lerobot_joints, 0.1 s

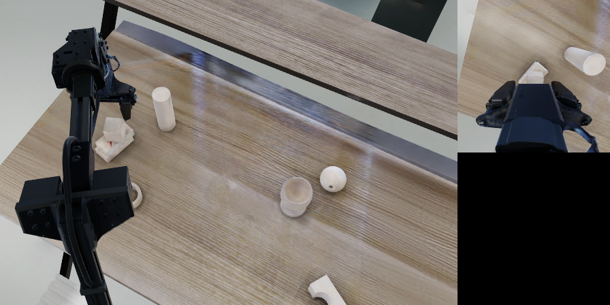R joints 37 29 -15 1 76 11, 321 249 99, 1 0 -100, 44 -90 0, 55. Camera -2 -134 810, 42 22 -88, 46 -89 0
{"j1.pos": 37.3, "j2.pos": 28.6, "j3.pos": -14.8, "j4.pos": 0.8, "j5.pos": 75.8, "j6.pos": 10.6, "grip.pos": 98}

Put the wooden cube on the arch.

{"j1.pos": 37.1, "j2.pos": 30.2, "j3.pos": -15.4, "j4.pos": 0.9, "j5.pos": 76.0, "j6.pos": 10.5, "grip.pos": 100}
